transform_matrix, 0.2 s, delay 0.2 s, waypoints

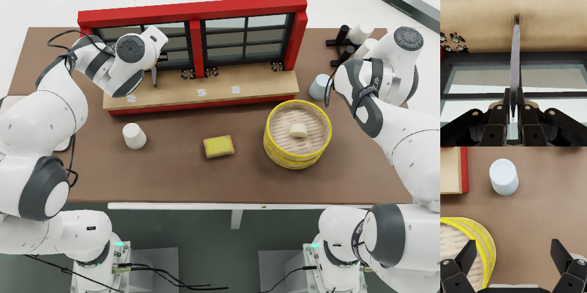R 461 -439 205, 27 2 -96, 7 -100 0, 88. L 588 225 202, 57 6 -82, -9 100 1, 11. Camera -175 -22 1135, 42 1 -91, 0 -100 -1
right matrix: 0.960 0.071 0.272 0.461 0.067 -0.998 0.022 -0.439 0.273 -0.003 -0.962 0.205; gripper: 0.088
left matrix: -0.818 -0.089 0.568 0.588 -0.065 0.996 0.062 0.225 -0.571 0.014 -0.821 0.202; gripper: 0.011

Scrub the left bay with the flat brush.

right matrix: 0.958 0.072 0.276 0.462 0.067 -0.997 0.027 -0.439 0.278 -0.008 -0.961 0.205
left matrix: -0.835 -0.086 0.544 0.598 -0.070 0.996 0.050 0.187 -0.546 0.004 -0.838 0.188; gripper: 0.000
